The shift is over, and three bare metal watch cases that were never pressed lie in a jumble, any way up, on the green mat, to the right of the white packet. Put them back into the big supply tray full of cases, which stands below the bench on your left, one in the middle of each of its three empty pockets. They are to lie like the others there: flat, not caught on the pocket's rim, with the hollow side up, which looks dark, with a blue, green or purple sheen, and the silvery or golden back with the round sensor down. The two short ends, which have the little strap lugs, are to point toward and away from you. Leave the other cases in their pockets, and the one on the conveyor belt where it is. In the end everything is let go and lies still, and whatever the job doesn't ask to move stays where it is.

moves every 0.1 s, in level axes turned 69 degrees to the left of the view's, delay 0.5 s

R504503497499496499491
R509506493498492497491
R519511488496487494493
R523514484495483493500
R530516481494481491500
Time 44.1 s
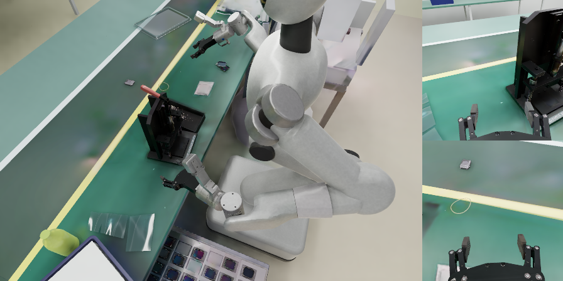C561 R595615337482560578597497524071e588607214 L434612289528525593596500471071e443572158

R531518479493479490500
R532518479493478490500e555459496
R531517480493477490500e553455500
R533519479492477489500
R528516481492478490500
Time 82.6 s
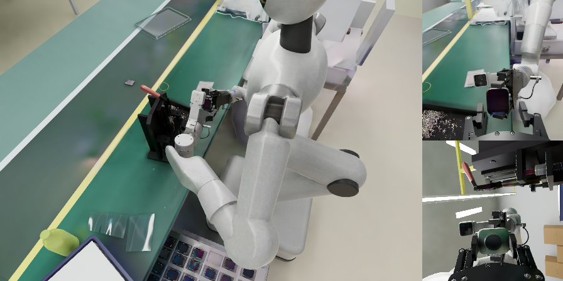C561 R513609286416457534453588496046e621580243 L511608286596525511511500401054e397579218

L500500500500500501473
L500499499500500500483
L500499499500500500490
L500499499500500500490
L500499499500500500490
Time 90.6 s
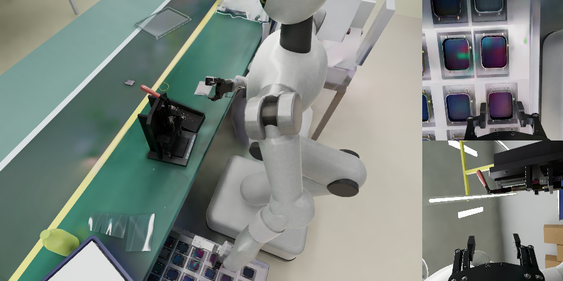C561 R532609288416457534453588496057e627578228 L402735234500597525600501499045e432600194

L499474496
L499467493
L499469485500501500527
L499473481500501500527
L498480483499500500517
L499486488
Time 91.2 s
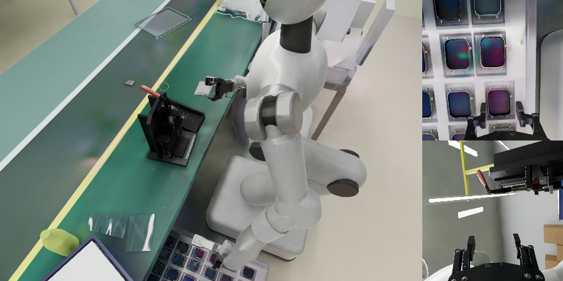C561 R532609288416457534453588496057e627578228 L403729234500597524600501500044e432597187

L500493495
L500498498
hold
hold
hold
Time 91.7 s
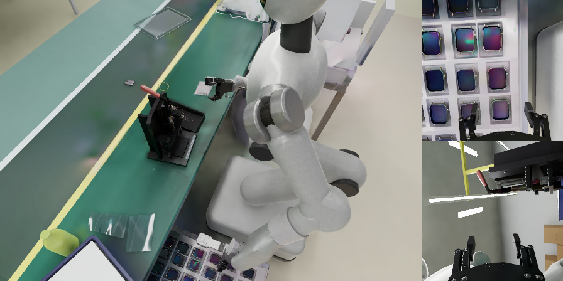C561 R532609288416457534453588496057e627578228 L403717227500597524600501499070e432589176

hold
hold
hold
hold
hold
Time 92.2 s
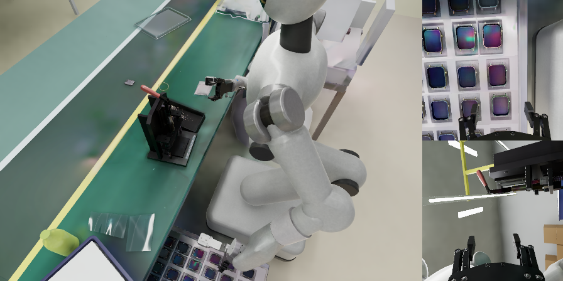C561 R532609288416457534453588496057e627578228 L403716226500597524600501499070e432588174

hold
hold
hold
hold
hold
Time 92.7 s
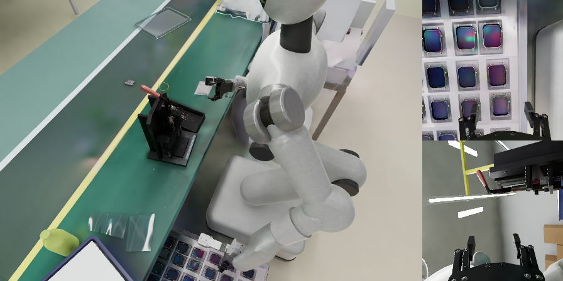C561 R532609288416457534453588496057e627578228 L403716226500597524600501499070e432588174

done
